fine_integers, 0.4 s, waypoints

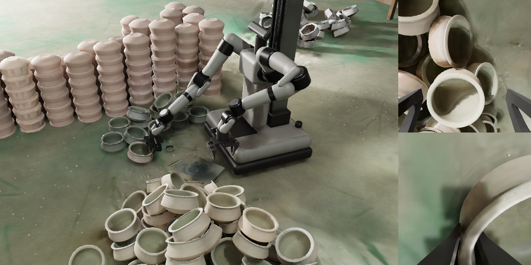R 566 -126 43, 19 0 -98, 98 -1 19, 13. L 330 344 296, 1 9 -100, -100 2 0, 89. Camera 898 1551 1334, -29 -77 -56, -94 35 0
56614,-12587,4313,21275,21126,2047,1323,32975,34444,29609,-21511,21917,969,8917

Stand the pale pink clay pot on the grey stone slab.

55557,-11902,9313,21317,21101,2058,0,32988,34441,29610,-21507,21914,961,8828
